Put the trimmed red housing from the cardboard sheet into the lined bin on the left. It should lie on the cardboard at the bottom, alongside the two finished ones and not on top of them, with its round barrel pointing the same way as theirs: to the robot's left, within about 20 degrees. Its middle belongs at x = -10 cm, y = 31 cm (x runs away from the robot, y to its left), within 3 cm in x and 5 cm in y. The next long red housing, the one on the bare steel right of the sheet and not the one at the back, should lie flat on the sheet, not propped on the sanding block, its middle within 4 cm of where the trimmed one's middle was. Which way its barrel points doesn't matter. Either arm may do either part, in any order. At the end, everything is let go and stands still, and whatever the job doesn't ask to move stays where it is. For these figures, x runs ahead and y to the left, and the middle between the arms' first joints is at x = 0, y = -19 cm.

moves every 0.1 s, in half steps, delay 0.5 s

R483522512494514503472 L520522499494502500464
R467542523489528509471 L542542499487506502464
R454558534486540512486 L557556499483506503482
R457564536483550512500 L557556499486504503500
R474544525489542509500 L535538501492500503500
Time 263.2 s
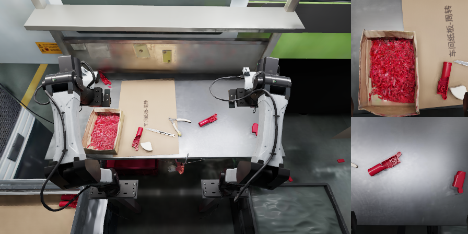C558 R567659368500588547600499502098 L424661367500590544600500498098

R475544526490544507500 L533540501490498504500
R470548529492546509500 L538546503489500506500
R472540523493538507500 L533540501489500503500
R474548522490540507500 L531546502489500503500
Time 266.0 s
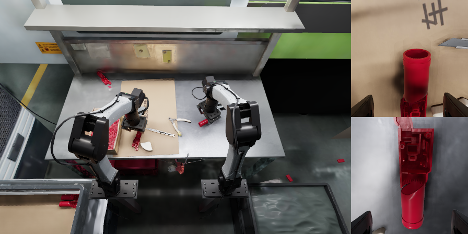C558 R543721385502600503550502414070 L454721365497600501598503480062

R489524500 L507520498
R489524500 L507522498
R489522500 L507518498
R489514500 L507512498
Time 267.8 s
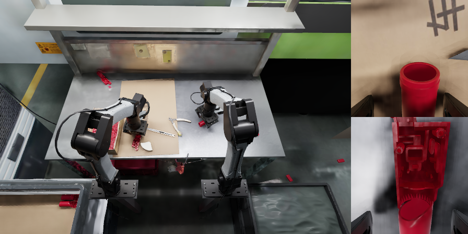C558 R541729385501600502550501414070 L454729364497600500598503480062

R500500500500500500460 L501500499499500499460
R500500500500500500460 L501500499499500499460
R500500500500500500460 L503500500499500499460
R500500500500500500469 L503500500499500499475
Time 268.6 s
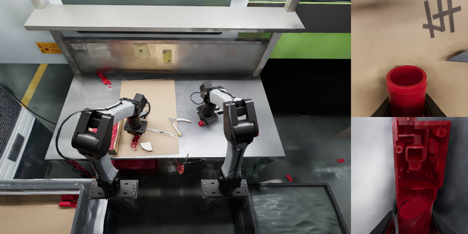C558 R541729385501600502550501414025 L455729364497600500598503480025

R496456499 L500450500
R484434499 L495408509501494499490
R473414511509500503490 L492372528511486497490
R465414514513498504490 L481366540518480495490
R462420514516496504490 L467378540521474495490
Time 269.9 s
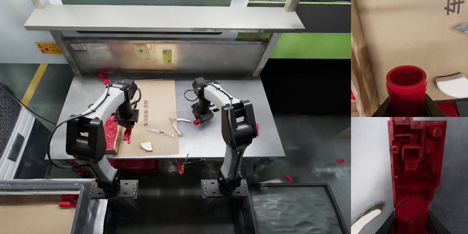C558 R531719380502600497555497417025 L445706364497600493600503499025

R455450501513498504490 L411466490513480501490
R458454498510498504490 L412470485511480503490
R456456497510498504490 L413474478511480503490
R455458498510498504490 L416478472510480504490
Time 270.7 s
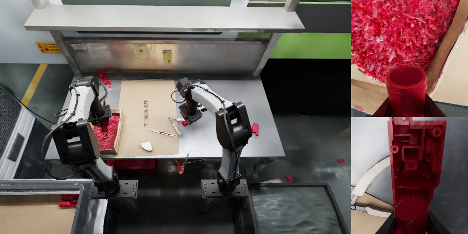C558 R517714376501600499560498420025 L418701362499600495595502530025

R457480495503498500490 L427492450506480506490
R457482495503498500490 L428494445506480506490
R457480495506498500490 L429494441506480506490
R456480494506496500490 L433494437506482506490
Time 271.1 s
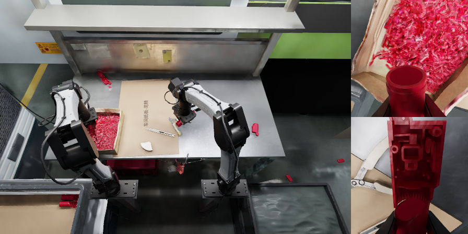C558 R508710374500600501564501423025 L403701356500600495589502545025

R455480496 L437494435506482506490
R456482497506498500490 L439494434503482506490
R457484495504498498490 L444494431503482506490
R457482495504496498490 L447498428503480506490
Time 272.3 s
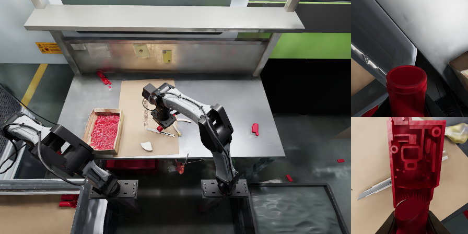C558 R485709366500600501571501430025 L373705325501600498560501580025

R457488495 L484520413500480500490
R456488497506496500490 L488520414500480500490
R456490497506496500490 L491524414499482501490
R456490497506496500490 L495526415499482501490
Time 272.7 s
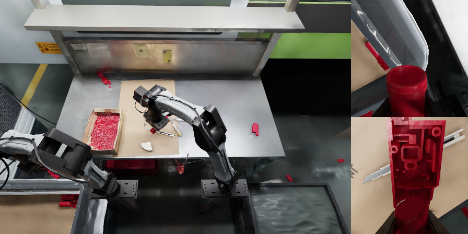C558 R477709363500600501574501433025 L368706312500600498548501588025

R457490495506496500490 L498528415500480500490
R457492495507496501490 L501536418499480499490
R456492497506496503490 L501542421500480500490
R457492495506496503490 L505546425499480499490
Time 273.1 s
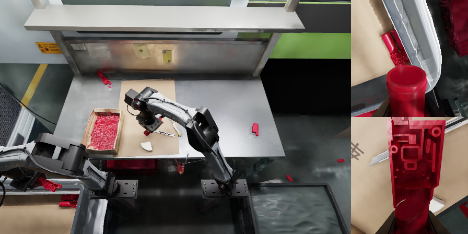C558 R469709361500600501576501435025 L364710298500600499535501594025

R473492502507498501490 L509528450499488499490
R473494499507498504490 L509530464499490499490
R472492501509498505490 L506532467499490501490
R469494501510498507490 L508536463500488500490
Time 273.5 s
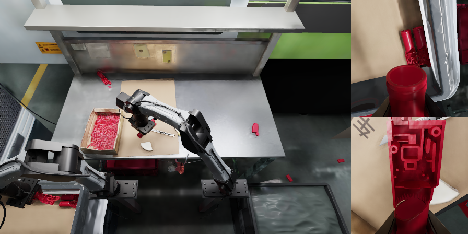C558 R461710358499600501578501438025 L363716285500600499521501598025

R466494504509498508490 L512532467500488497490
R478492506509498505490 L508520477500492500490
R479494508507498504490 L505518483499492501490
R479492508509498505490 L505516486499492501490
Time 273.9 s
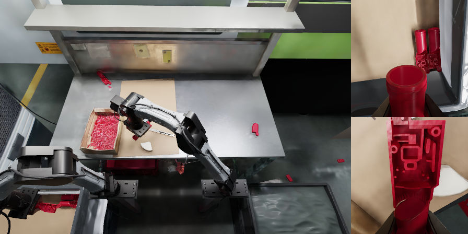C558 R457711356498600501580502440025 L363722278500600499513501599025

R476494508509498505490 L508518486499492499490
R478492506509498505490 L508516486499492499490
R479494508507500504490 L507516484500490500490
R478494509509500505490 L507516484500490500490
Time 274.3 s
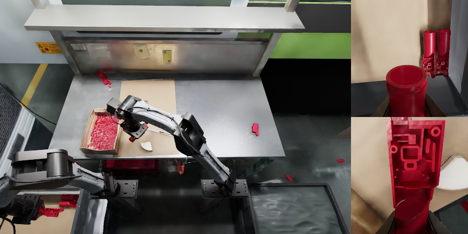C558 R453713355496600503581505441025 L364727275501600499509501600025

R480490509509500505490 L508514486500492500490
R488488510507500504490 L507508490500494500490
R492488512506500503490 L505502491
R493488513506502503490 L504500490
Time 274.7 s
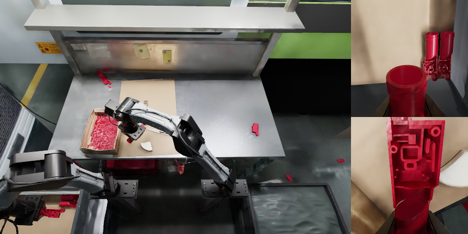C558 R451714354494600503582507443025 L364730275501600499506501600025

R493488513506502503490 L504500490
R495486514506502503490 L504500490
R495486514507500504490 L503500491
R495486514506500503490 L503500491
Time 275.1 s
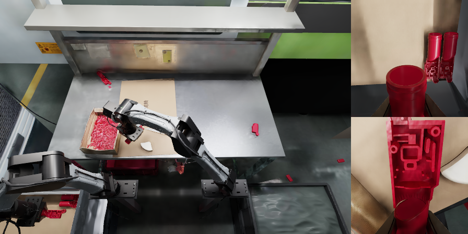C558 R449714353493600504582508443025 L364732274502600499504501600025

R496488513506500503490 L503498494
R497488511507500501490 L503498494
R497488511507502501490 L503498494
R497488511507502501490 L503498494
R497488511507500501490 L503498494
R497488511507500501490 L503498494
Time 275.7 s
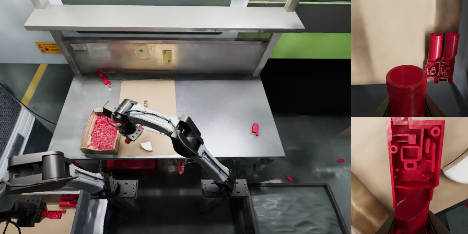C558 R448714354492600504582509443025 L364732274501600499503501600025

R497488511507500501490 L503498497
R497488511507500501490
R497488511507500501490
R497488511
R496488507
R497490506
R496490504
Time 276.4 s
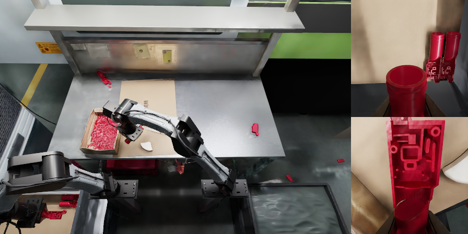C558 R448714354492600504582509443025 L365732273502600499503501600025

R496490504 L499498499
R496490504 L499498499
R497492503 L499496499
R497494503 L499496499
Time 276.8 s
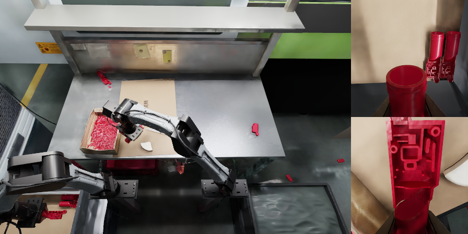C558 R449714355493600506581510443025 L365732273502600499503501600025

R497494503 L499496499
R494504503499500499490 L497524500
R492514503 L497550500
R493528502497500494490 L504576501
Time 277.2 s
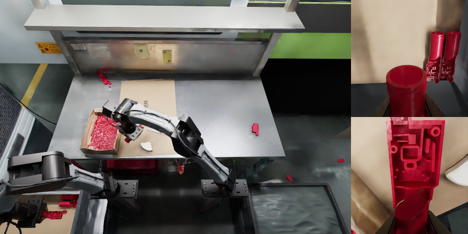C558 R448713355492599507581510443025 L365732273502600499502501600025

R497536497494500492490 L513592507503500491490
R498526496496500493490 L516568507503500491490
R501522496496500493490 L514566505501500493490
R500522497497500494490 L506572503
R499518499 L510560504501500493490
R501522499497500494490 L517562508504500490490
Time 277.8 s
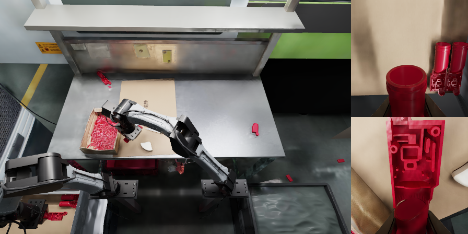C558 R446716356492599507581510443025 L363740272497600498502502600025

R501522499497500494490 L507560504
R500520497497500494490 L507562504
R501520499497500494490 L516556507503500491490
R503518497 L511548505501500493490
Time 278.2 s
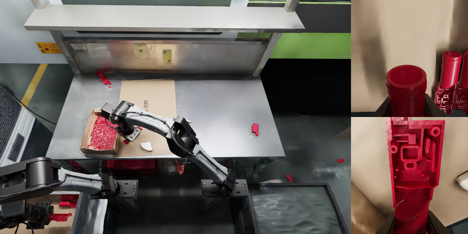C558 R446720356495600505582507443025 L364750272498600498502502600025

R503516497 L510542504
R506516497497500494490 L511536505
R506516497497500494490 L511530505
R506520497 L510528504
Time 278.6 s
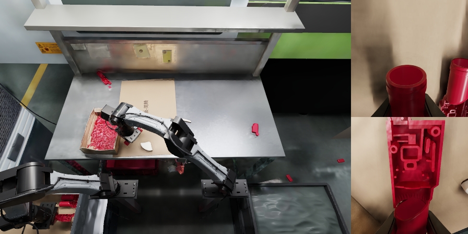C558 R446723356497600504582505443025 L364759273499600498502502600025

R503516497 L510528504
R506518497 L510528504
R506522497 L510528504
R511524494497500494490 L509524505
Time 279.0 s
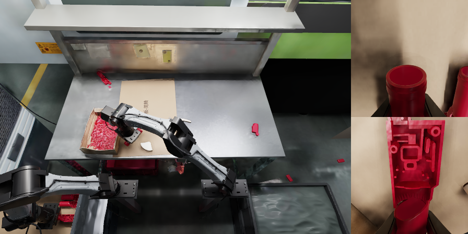C558 R446726356499600504582503443025 L364765273499600498502502600025

R513520493497500494490 L509518505
R511518494497500494490 L507514504
R511514494497500494490 L507512504
R511514494497500494490 L507512504
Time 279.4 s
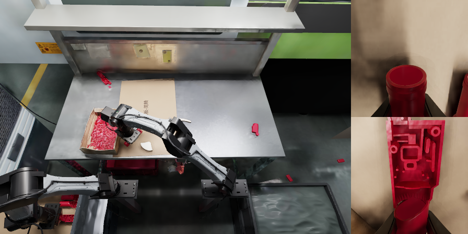C558 R445726356498600504582504443025 L364767273499600498502502600025

R511514494497502494490 L507512504
R511514494497500494490 L507512504
R511514494497500494490 L507512504
R511514494497500494490 L507512504
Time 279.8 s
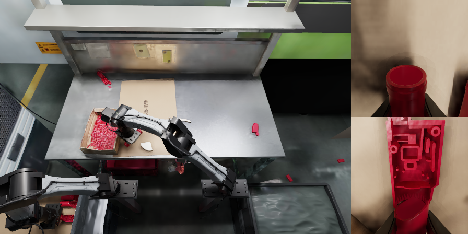C558 R445728356498600504582504443025 L364768273500600498502502600025

R511514494497500494490 L507512504
R511514494497500494490 L506508503
R511514494497500494490
R507510496
R506506497
R503506497
R501506499
R504506498
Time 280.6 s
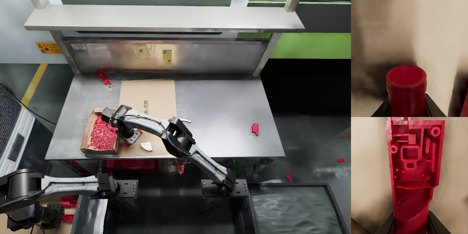C558 R446728356499600503582503443025 L366770273501600499502501600025

R503506497
R503506497
R504506498
R504506498
R503506497
R504506498
R504506498
R504506498
R504506498
R504506498499500499520 L499500499500500500517
R503506497499500499520 L497500500500500500517
R504504498499500499517 L497500500499500501515
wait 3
R501480499502500504500 L500474500
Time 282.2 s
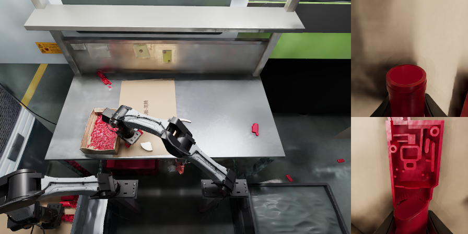C558 R446729355500600503582502443043 L366770273502600499502501600040

R500458500504500510500 L501450501
R499426501507500515500 L497410497
R499396501509500520500 L486380495499502507500
R500374500510500521500 L480366492496502510500
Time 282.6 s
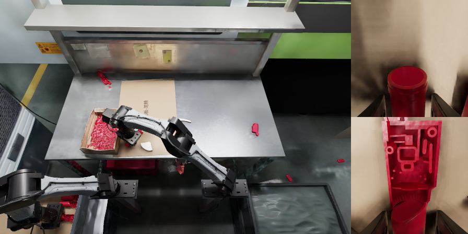C558 R446729355500600503582502443043 L365770273501600499501501600041

R506366497509500520500 L476366491497502511500
R518376490506500514500 L470366488496500513500
R528388485504500510500 L467368488496502513500
R536398482503500506500 L469382489496502513500
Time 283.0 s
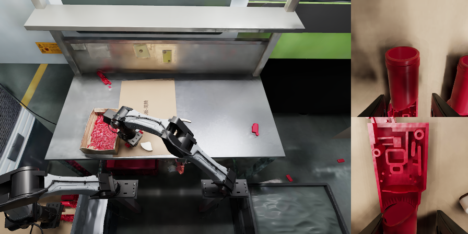C558 R448727354500600503582502443043 L368760274505600500501500600041

R542404479500500503500 L471396489496502513500
R528428485 L477428492496502513500
R510448496503500508500 L480454492496502510500
R501458499504502510500 L486470495497502509500
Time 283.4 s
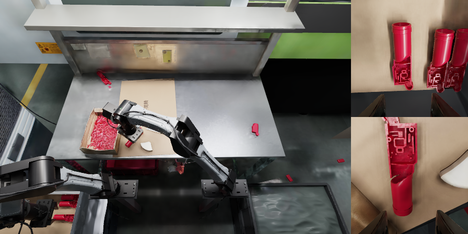C558 R450714353495600505582507443043 L368743274506600501501499600041

R501460499503502508500 L486474495497502509500
R503460497503500508500 L486474495497502509500
R501460499503500508500 L486474495497502509500
R501460499503500508500 L486474495497502509500
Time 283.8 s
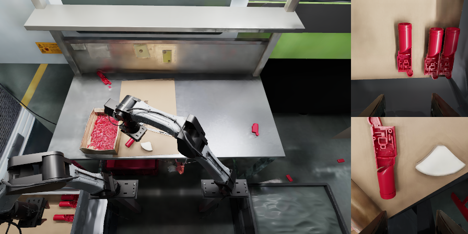C558 R455706351498600504582504443043 L366731273504600500501500600041

R501460499504500510500 L486474495497502509500
R501460499504500510500 L486474495497502509500
R501460499503500508500 L487476496499502507500
R500458500503500508500 L491484497
R500458500504500510500 L497494500
R497458500504500510500
R497458500504500510500
